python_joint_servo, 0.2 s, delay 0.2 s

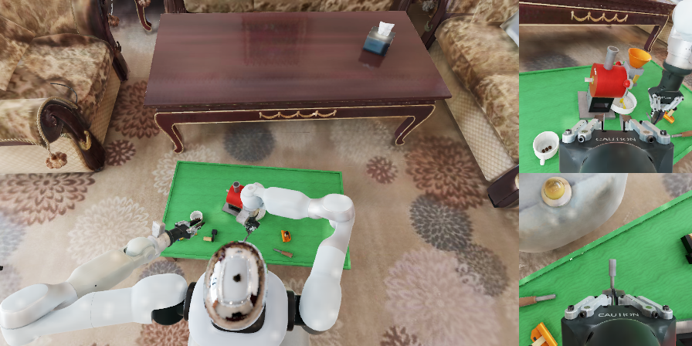R joints 22 72 -75 89 5 -6 -73, 364 18 302, -21 2 -98, 45 89 -7, 6. L joints 8 18 61 -133 -81 -1 8, 349 230 446, 62 -55 -55, -51 -82 25, 25. Camera -85 -34 1651, 51 2 -86, 8 -100 2
right.servo_j([0.379, 1.261, -1.313, 1.546, 0.091, -0.104, -1.277])
right.gripper.move(0.006)
left.servo_j([0.147, 0.308, 1.070, -2.318, -1.418, -0.014, 0.131])
left.gripper.move(0.025)

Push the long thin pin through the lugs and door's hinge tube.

right.servo_j([0.461, 1.167, -1.330, 1.515, 0.260, -0.033, -1.335])
right.gripper.move(0.000)
left.servo_j([0.107, 0.226, 0.976, -2.334, -1.584, 0.210, 0.092])
left.gripper.move(0.026)
